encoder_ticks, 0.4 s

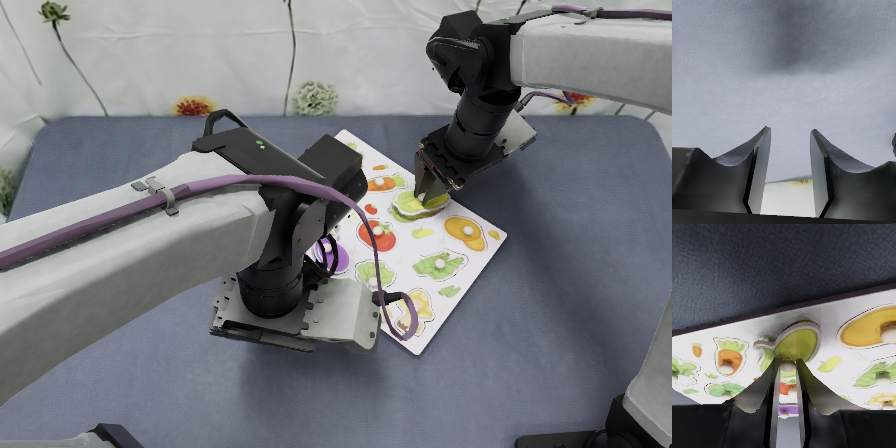R joints 17 117 83 -53 0 80, 352 -103 34, 5 2 -100, -89 -46 -5, 13. L joints -42 83 53 -65 0 64, 167 143 79, -6 5 -100, -96 26 7, 33. Camera -8 72 584, 50 -7 -86, -7 -100 4
2245,3374,2989,1440,2045,2956,13,1575,2991,2657,1309,2050,2771,33

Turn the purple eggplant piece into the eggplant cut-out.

2246,3376,2987,1445,2042,2960,0,1569,2953,2667,1298,2049,2769,33
